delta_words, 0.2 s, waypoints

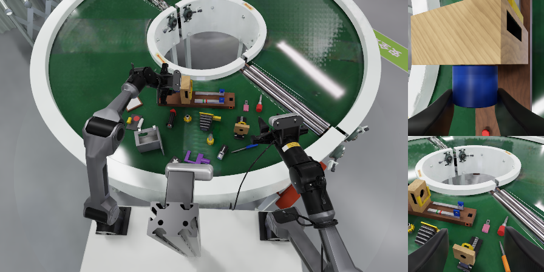R 203 627 391, -19 35 92, 98 -2 21, 53. L -128 824 677, 37 81 45, -4 50 -87, 40. Camera 921, 1 88 47, 100 -1 0

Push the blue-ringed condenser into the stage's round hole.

R left 1 up 1 away 1 tipaway 0 open 1 L right 4 tipaway 0 close 40
